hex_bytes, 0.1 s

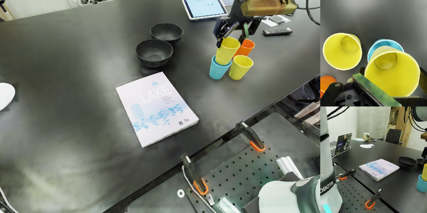R 266 330 526, 1 100 0, -99 1 -14, 78. Camera 483, 2 81 58, 100 -3 0

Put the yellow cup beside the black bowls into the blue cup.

80080082480080080090D
